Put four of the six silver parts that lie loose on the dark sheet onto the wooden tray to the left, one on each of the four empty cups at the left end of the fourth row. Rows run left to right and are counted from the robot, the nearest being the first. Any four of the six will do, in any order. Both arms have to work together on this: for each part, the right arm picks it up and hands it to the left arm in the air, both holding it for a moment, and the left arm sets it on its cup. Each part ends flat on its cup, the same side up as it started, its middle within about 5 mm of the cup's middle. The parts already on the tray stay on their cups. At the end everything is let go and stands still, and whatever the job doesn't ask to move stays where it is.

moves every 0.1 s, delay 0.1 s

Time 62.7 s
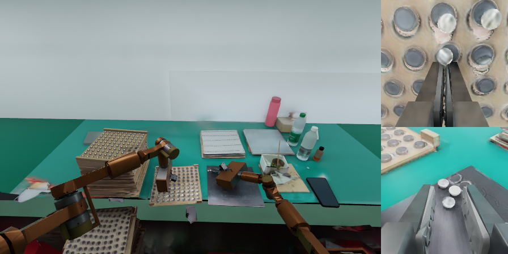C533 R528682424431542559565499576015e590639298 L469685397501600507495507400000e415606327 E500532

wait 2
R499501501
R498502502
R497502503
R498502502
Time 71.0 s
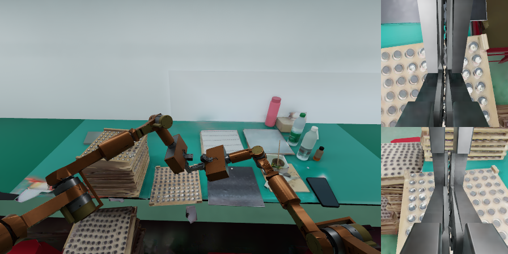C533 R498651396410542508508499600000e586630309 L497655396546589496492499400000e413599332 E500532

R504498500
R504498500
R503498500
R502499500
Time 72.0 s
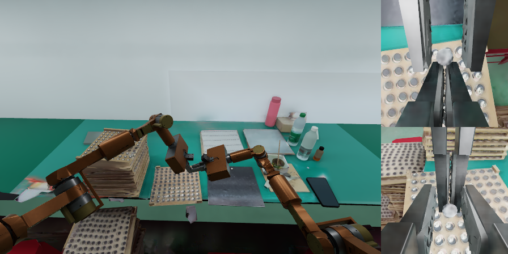C533 R499650395410542507508499600017e587630309 L498655395546589496492499400000e413599332 E500532

hold
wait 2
R506498499 L497502500
R511495499 L492504501
R509497500 L493502501
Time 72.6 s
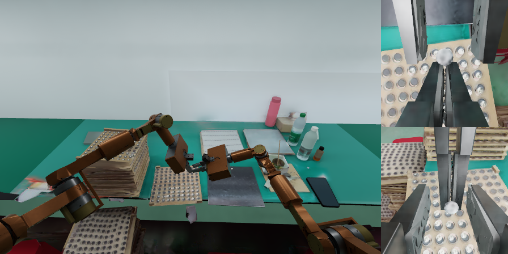C533 R501649395410542507507499600021e588630309 L497655395546589496492500400000e413599332 E500532

R508502503500502500500 L493504500500500501500
R510505506500504500500 L491505500500500503500
R511506507499505500500 L489506500500499504500
R511506507499505500500 L490506500501499504500
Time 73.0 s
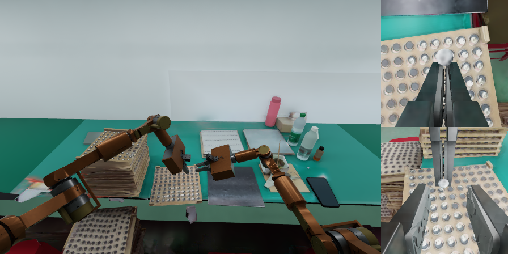C533 R505650396410542510511499599021e590632307 L494657396544590496492500400000e411600332 E500532

R511506507500505500500 L490506500501500504500
R511506507500505500500 L489505500500500504500
R508505505500504500500 L492504500
R507506505500504500500 L493505501500500502500
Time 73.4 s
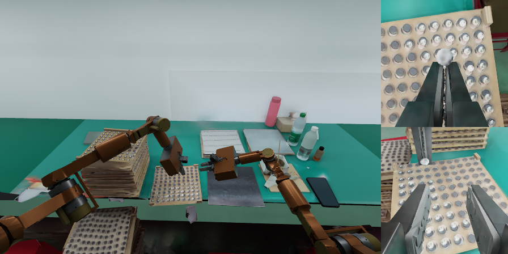C533 R509652399411542517519500598021e592634305 L490659396539592497492500400000e409600332 E500532

R508508507500505500500 L491506500500500504500
R508509508500505500500 L490506500500500504500
R508509508500505500500 L490506500500500504500
R509509507500505500500 L491506500501499504500
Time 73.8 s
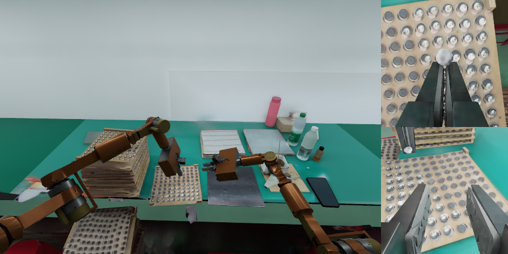C533 R512655403412542524526499597021e593635303 L486661396534594497492500400000e409601332 E500532

R508509507500505500500 L491506500501499503500
R507507506500504500500 L491505500500500503500
R507507507500504500500 L492505500500500503500
R507509508500504500500 L492506500500500504500
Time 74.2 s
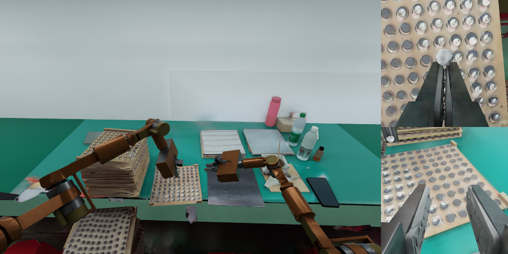C533 R516658406414542530532499595021e594637301 L482664396529596498493501400000e408601332 E500532

R507509508500505500500 L491506500500500504500
R507509508500505500500 L490506499500500504500
R507509508499505500500 L490507499500499504500
R507509508499505500500 L491507500501499503500
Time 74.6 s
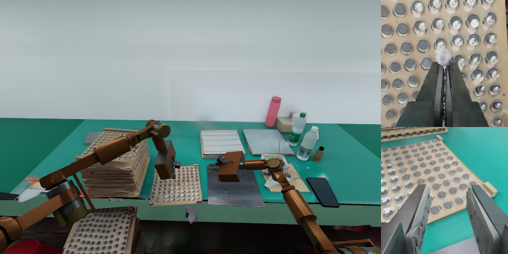C533 R519661410417542536540499592021e594638300 L478666396523597499493500400000e408601332 E500532

R506507506500504500500 L493505500501500503500
R506508506500504500500 L492506500500500503500
R506509508500504500500 L491507500500500503500
R506510508500505500500 L491507500500500504500
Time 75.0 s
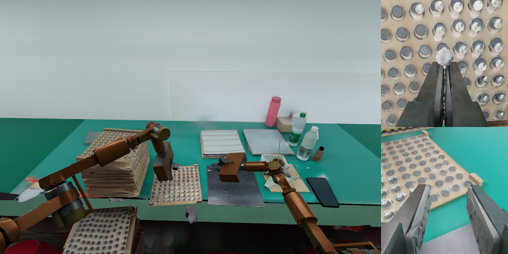C533 R523664413419542542546499589021e594638299 L474669396519598500494501400000e407602331 E500532

R506510508500505500500 L491507500500500504500
R506510508500505500500 L492506500500499504500
R506510508500505499500 L491507500500499504500
R505508507500504499500 L492506500500500503500
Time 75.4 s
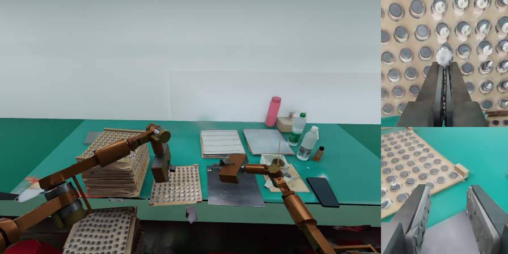C533 R525668417423542548553499585021e594639298 L470672397513599500494501400000e407602331 E500532

R503508506500504500500 L494506499501500503500
R503509507500504500500 L494507500501500503500
R502509507500503500500 L494507500500500503500
R502508506500503500500 L495506500
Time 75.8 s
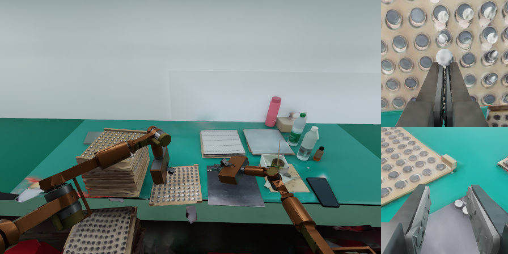C533 R527672419426542552557499582021e593639298 L467674396509600501495502400000e407603331 E500532

R501507505500503500500 L496506499500500502500
R501506504500503500500 L496505499500500503500
R501505504500503500500 L496504500
R501505504 L497504500500500502500
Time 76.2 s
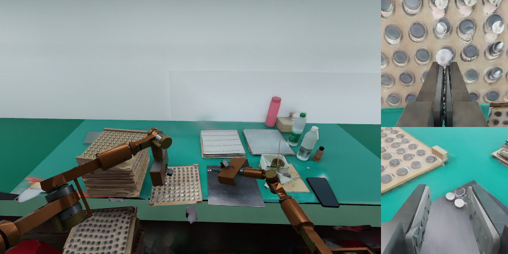C533 R528676422429542556561499579021e592639297 L465677396505600501495501400000e408603330 E500532

R501505503500502500500 L497504500
R501504503e494500499 L497503500500500501500
R501504503500502500500 L497503500500500502500
R500503503 L498502500
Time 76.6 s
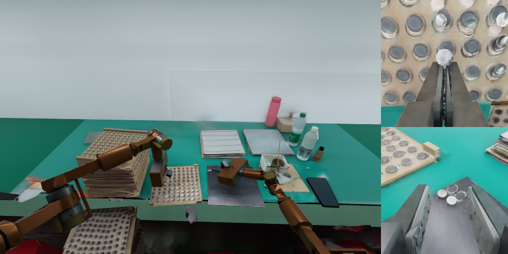C533 R529677423431542558564499577021e590639297 L464678396502600501495501400000e408603330 E500532

R500502501 L500501500
R500503501 L500503499
R498503502 L500504500
R498503502 L500504500
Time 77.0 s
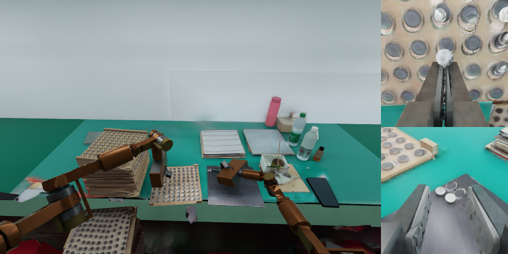C533 R529679424431543559564499577021e590639298 L463679396501600501495501400000e409604330 E500532

R498502502 L500504499
R498503501 L499504500500500501500
R498503502 L499504500
R498503502 L501504500
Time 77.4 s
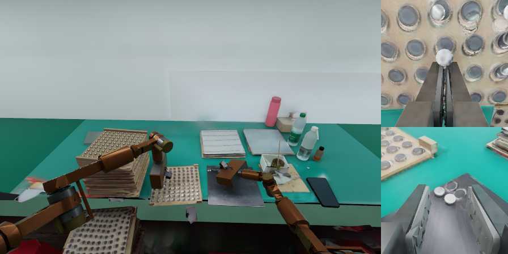C533 R528680425431543559564499576021e589638299 L463681396501600501495501400000e409604330 E500532

R498502502 L500504500
R498503502 L500503499
R499502501
hold
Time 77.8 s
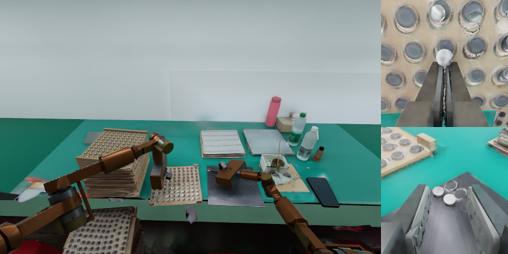C533 R527681426431543559564499576021e589637300 L463682396500600501495501400000e410604329 E500532

hold
hold
R499501501500500500493 L500502500
R498501502500500500493 L500503500
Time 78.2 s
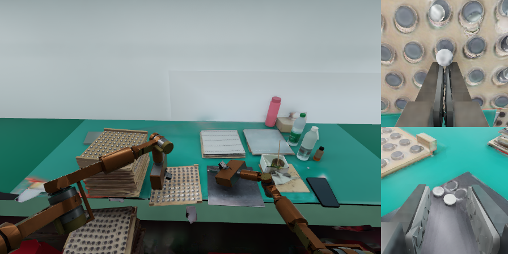C533 R527681426431543559564499576019e588637300 L463682396500600501495501400000e410604329 E500532

R497501502 L500503500
R497502503 L501503500
R498502503 L501503500
R498501503 L500503500
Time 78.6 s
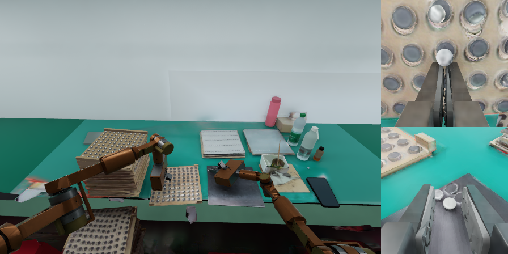C533 R526682427431543559564499577015e588636302 L463683396500600501495501400000e410605329 E500532

R498501501
hold
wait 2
R500501501 L500501500
R499503501 L500503500
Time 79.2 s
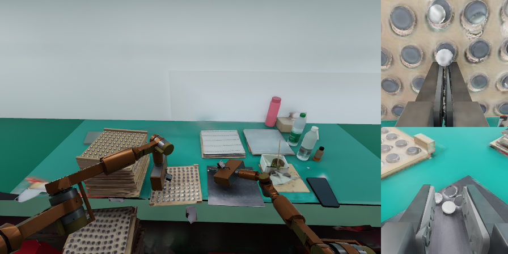C533 R525682427431543559564499577015e587635302 L463684396500600501495501400000e411605329 E500532

R499504501 L500504499
R499503501 L500503499
R499503501
R500503501
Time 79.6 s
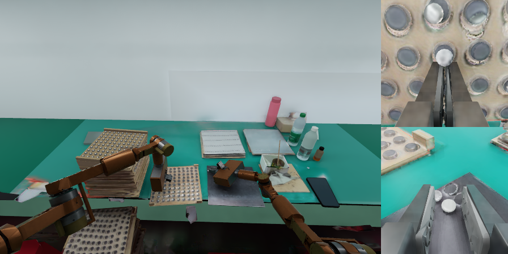C533 R525684428431542559564499577015e587634303 L463685396500600501495501400000e411605329 E500532

hold
hold
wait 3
R499500501
hold
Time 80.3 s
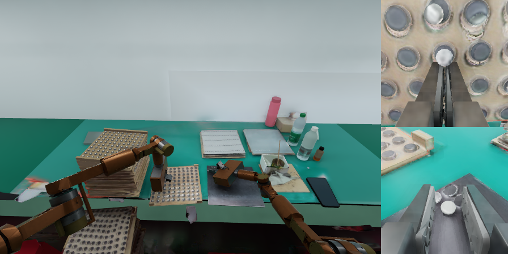C533 R525684428431542559564499577015e587634304 L463685396500600501495501400000e411605329 E500532

hold
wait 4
R499501501
hold
hold
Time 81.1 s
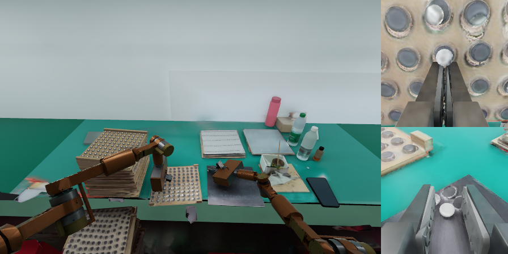C533 R524684429431542559564499576015e587633304 L463685396500600501495501400000e411605329 E500532

hold
hold
R500500500500501500486 L500500500500500501514
R500500500500500500486 L500500500500500501513
hold
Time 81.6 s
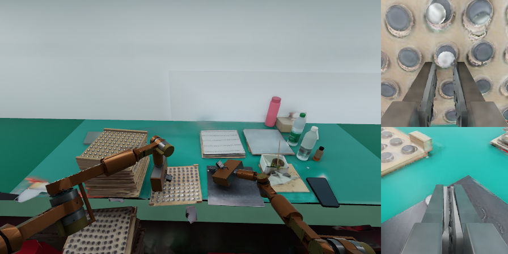C533 R524684429431542559565499576000e586633304 L463685396500600502495502400012e411605329 E500532

hold
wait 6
R500493500 L500493500
R500485500 L500485500
R496483491500496500500 L509484500500500496500
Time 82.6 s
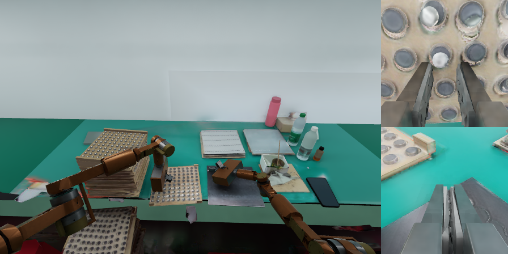C533 R524682428431542558564500577000e587634304 L463684395499600501494501400014e411605329 E500532

R491484482500491500500 L516485501500500493500
R488479475500487500500 L522482500499500490500
R486475471500485500500 L527479500499501488500
R486474470500485500500 L527477501499501488500
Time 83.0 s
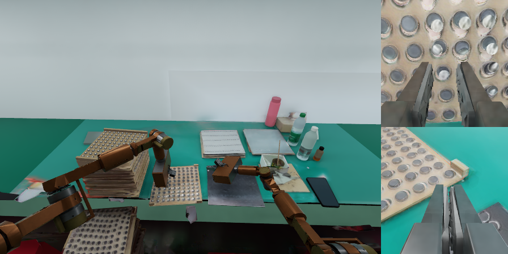C533 R519673420422542547552500585000e588635302 L471676395511599500494500400014e409604330 E500532

R485473470500485500500 L527477501499501488500
R485474470500484500500 L528478501499501488500
R485474470500484500500 L528478500499501488500
R485473470500485500500 L528477500499501488500
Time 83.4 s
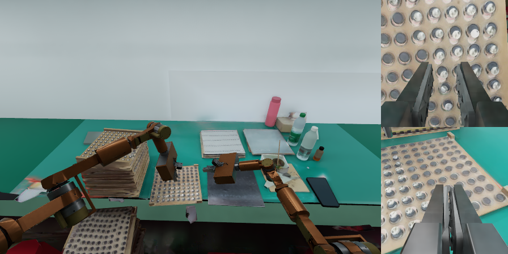C533 R512663406414543527530500595000e590635303 L482666396529596498493500400014e409602331 E500532

R485472470500485500500 L529477500499501488500
R488478476500487500500 L523482500499500490500
R491483482500490500500 L517486500499500492500
R494491492500495500500 L510492500500500496500
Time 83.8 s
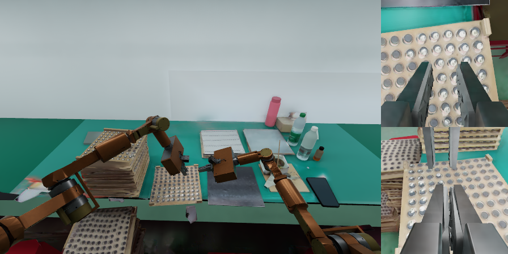C533 R506652395410542509510501599000e589632306 L493657396544590496493499400014e410601332 E500532

R496498499 L505498500
R496500501 L504499500
R496500501 L504498500
R497500501 L503498500
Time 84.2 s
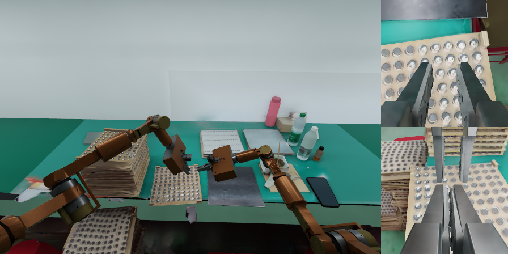C533 R505650394410542507507500600000e589631308 L496656396546589496492500400014e411600332 E500532

R496501500 L503499499
R496501500 L503499499
R496500501 L503498500
R496500501 L503498500
